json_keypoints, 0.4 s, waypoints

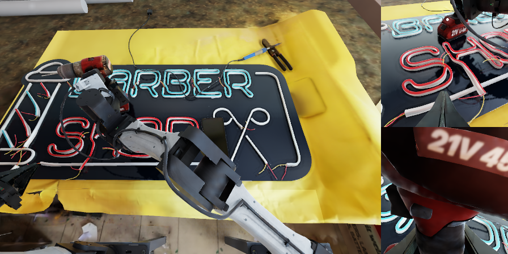R 486 293 121, 95 30 -14, 32 -91 25, 39. L 213 451 94, 87 -34 -35, -36 -93 1, 0. Camera 72 13 558, 50 1 -87, 0 -100 -1
{"right": {"points": [372.6, 257.1, 137.2, 476.5, 319.8, 113.5, 495.6, 265.8, 128.3]}, "left": {"points": [108.1, 491.7, 136.1, 209.2, 441.3, 94.3, 216.4, 460.0, 94.0]}}

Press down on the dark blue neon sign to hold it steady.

{"right": {"points": [368.6, 253.5, 107.2, 462.1, 332.6, 63.2, 497.9, 244.6, 96.0]}, "left": {"points": [108.1, 491.7, 136.1, 209.2, 441.3, 94.3, 216.4, 460.0, 94.1]}}
